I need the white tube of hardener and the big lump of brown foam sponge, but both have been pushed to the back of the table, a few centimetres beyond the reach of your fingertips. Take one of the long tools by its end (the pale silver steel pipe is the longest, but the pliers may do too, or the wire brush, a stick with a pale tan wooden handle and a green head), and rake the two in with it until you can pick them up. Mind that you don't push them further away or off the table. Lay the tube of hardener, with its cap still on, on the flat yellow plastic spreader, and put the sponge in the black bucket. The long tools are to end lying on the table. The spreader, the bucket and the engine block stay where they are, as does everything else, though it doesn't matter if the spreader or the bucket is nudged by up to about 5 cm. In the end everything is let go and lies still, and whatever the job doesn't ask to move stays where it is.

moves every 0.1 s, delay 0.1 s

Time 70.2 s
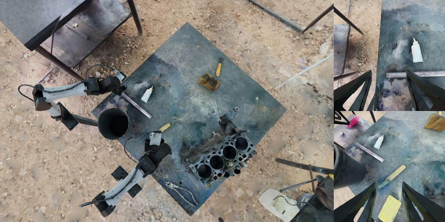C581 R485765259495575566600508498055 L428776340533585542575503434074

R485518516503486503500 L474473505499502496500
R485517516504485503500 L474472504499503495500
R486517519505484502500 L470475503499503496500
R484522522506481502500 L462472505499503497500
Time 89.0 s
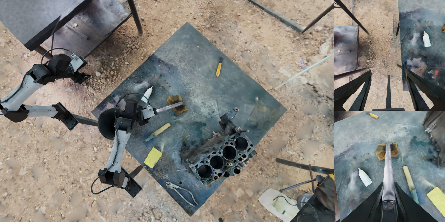C581 R480764290555578529538507408022 L385750349538585538571500430074

R499536496489502502490
R499536496489502502490
R499536496489502502490
R499536496489502502490
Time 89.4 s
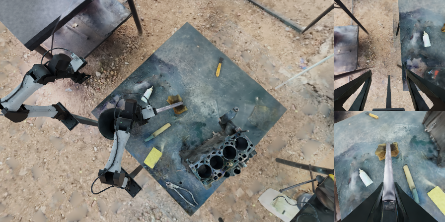C581 R479764290555578529538508408022 L385750349538585538571500430074

R499534495490502502490
R500530495491501503490
R500526494492501504490
R499520494494500504490
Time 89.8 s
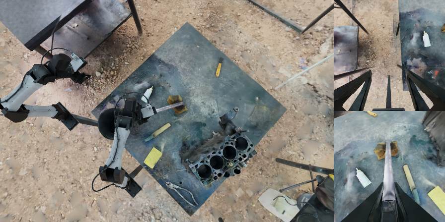C581 R479768291556579525537503407022 L385750349538585538571500430074

R499514494496500503490
R499509495498500503490
R500506495
R501503497
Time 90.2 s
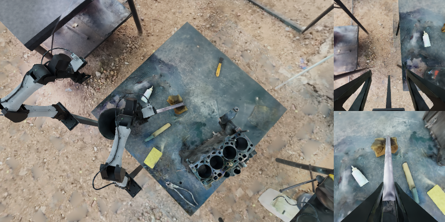C581 R478772291555581522537501407022 L385750349538585538571500430074

R502502497
R502501498
hold
R501498500
